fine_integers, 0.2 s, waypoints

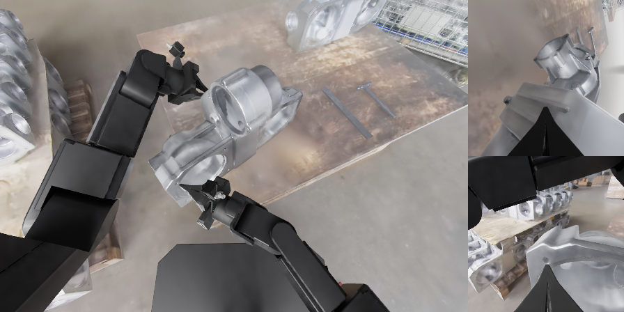R 380 134 149, 48 87 -6, 87 -49 -1, 0. L 636 91 181, 27 -69 -67, -15 -72 68, 0. Base. Camera 219 23 595, 48 0 -88, -1 -100 0
38046,13445,14943,-16284,-9489,-15256,0,63626,9104,18130,23355,-514,3936,0,0,0,0

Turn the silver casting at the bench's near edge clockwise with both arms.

38066,13535,14778,-16441,-9600,-15245,0,62909,9797,18684,23227,-646,4235,0,-6,1,2
